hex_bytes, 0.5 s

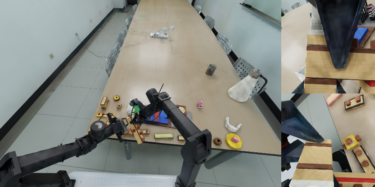R -30 626 356, -74 65 -16, 37 60 71, 31. L -73 637 360, 72 24 65, 45 55 -70, 31. Camera 820, 1 74 67, 100 -2 0

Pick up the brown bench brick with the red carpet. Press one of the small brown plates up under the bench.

7F67FE78A8047FA8018558067FD806800800800FFF
